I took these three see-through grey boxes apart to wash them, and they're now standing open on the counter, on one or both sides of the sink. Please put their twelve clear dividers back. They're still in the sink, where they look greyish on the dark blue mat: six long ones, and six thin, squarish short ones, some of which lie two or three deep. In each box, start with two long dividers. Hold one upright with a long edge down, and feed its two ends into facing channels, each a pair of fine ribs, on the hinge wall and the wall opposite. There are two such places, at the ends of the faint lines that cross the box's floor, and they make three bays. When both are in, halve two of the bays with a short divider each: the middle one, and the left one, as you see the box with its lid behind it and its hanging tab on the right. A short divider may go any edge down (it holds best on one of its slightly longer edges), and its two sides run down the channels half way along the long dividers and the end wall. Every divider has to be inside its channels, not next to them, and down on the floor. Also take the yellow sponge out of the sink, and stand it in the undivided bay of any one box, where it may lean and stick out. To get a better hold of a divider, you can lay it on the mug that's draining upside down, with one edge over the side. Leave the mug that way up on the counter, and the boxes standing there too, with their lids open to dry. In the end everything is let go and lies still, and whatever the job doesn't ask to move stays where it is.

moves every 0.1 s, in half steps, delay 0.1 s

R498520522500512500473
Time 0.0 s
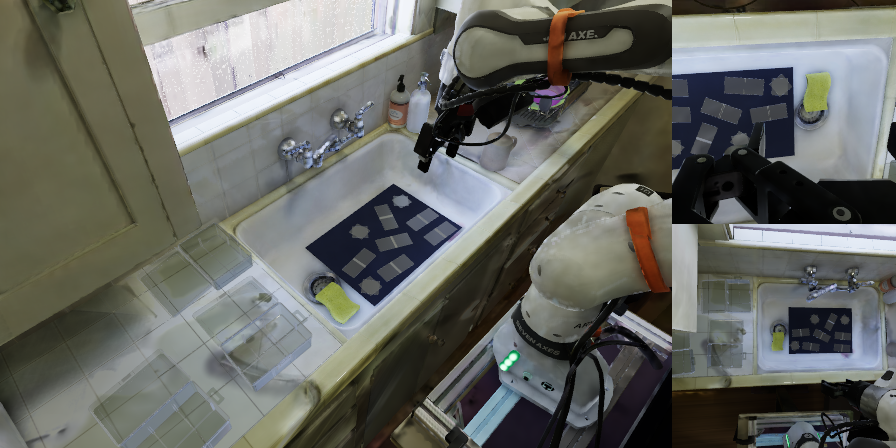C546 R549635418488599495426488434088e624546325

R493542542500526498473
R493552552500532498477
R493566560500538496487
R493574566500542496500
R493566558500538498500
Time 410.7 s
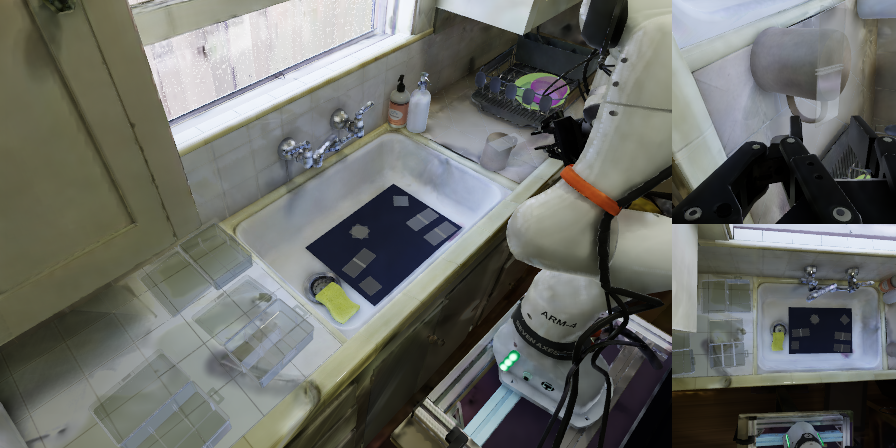C546 R644681506461559571471419552040e616555403

R490536486536500521500
R490534488530500519500
R488528492524500515500
R488520496518502512500
R488516500514502510500
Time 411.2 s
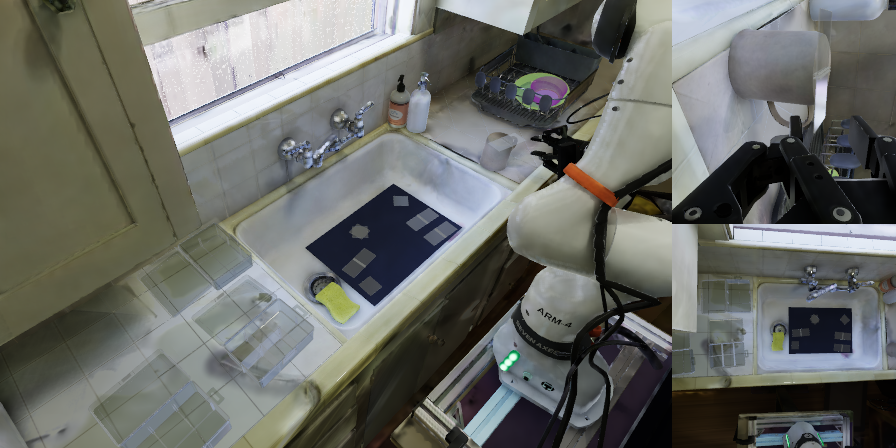C546 R643685506455538581481408533040e623561406

R488512502512500508500
R486512504508500506500
R486514504506500506500
R484516508
R482516510
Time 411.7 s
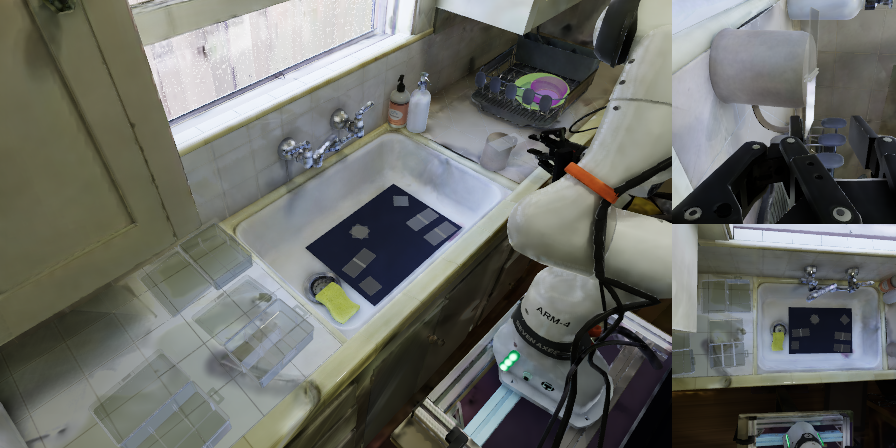C546 R642684509454527584486404523040e626565408

R484516506
R484516504
R486518502
R486518502
R484520504494502500500
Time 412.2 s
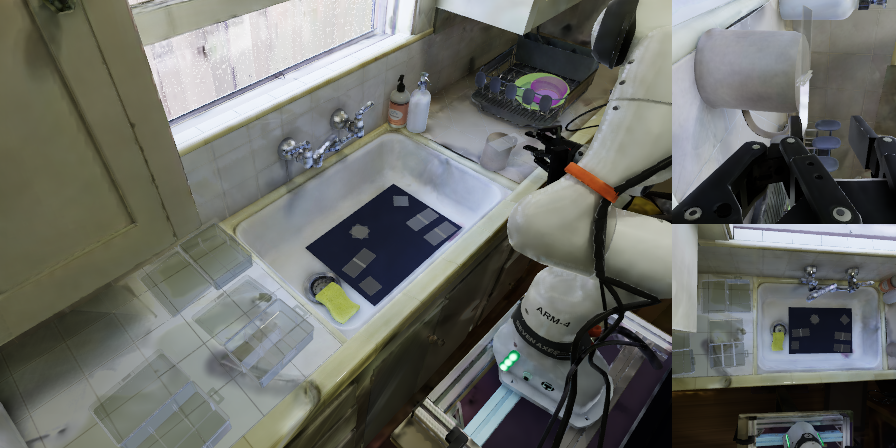C546 R640683512453525585486403522040e626566409

R482520506494502500500
R484522502492502500500
R486524496492500500500
R490524492490500500500
R492524490490500498500
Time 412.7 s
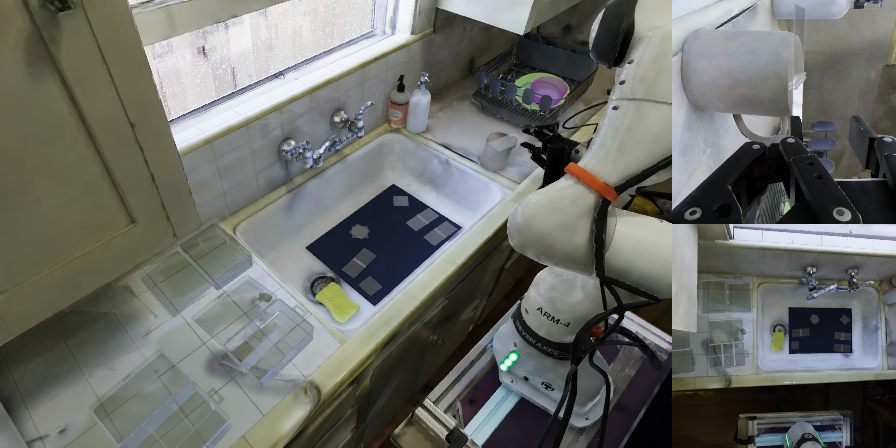C546 R639683514453524585487403520040e626566410

R492524490490500500500
R492524488490500500500
R492522488490500500500
R492516490492500500500
R496508492
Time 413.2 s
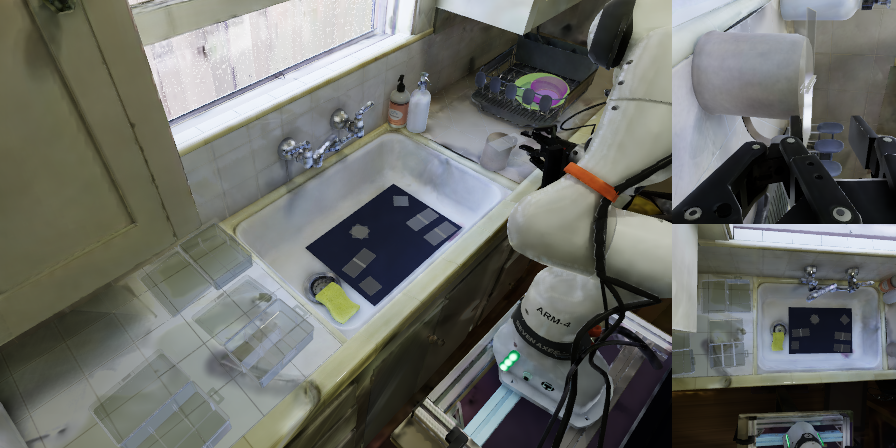C546 R638685513453526584486404523040e626567410

R498500492
R500496494
R500496494
R498494496
R498494496
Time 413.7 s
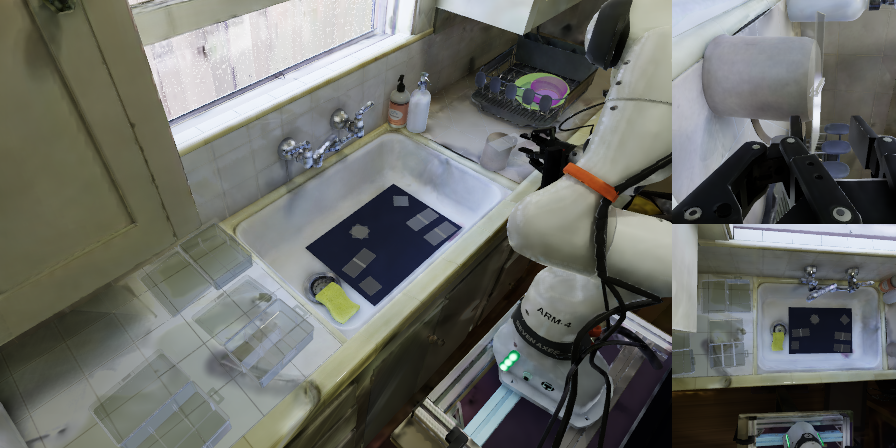C546 R638687513454528584487404525040e625567411

R498492498
R498492498
R498492498
R498494498
R498496498
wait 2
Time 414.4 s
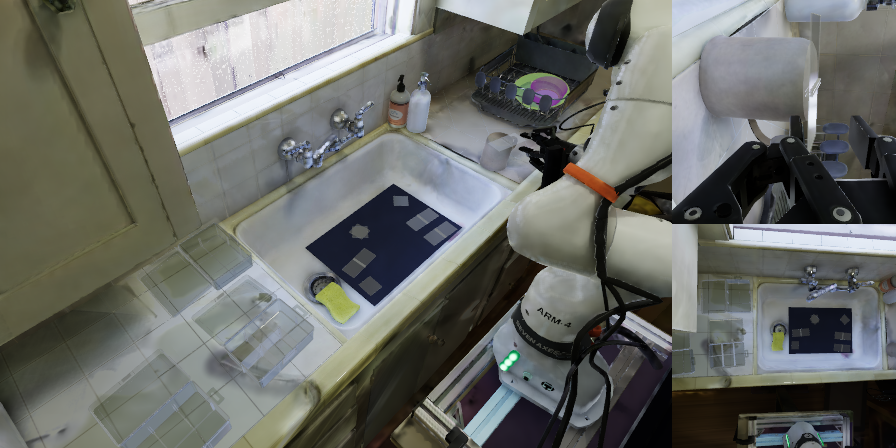C546 R638686513454528584487404525040e625566410

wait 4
R498502506
R496504510
R492504514
R492506518
R492508522
R491508524
R493510528
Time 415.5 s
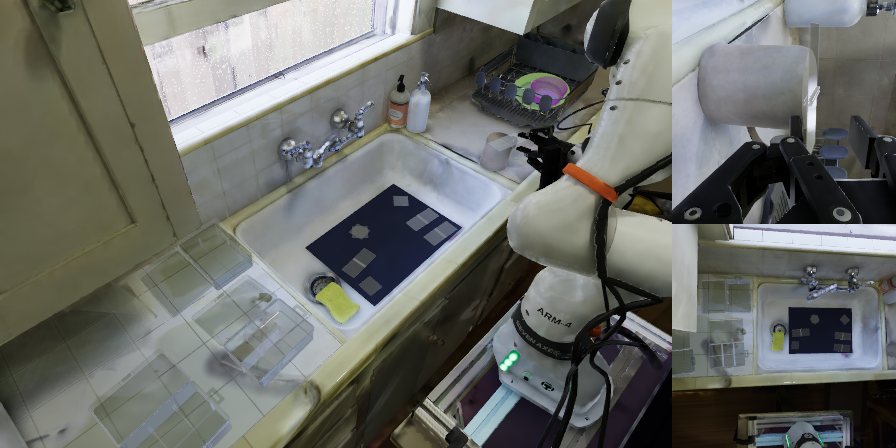C546 R636686513452528583487404525040e624566411

R495510530
R501512528
R505512526
R507512522
R510514520
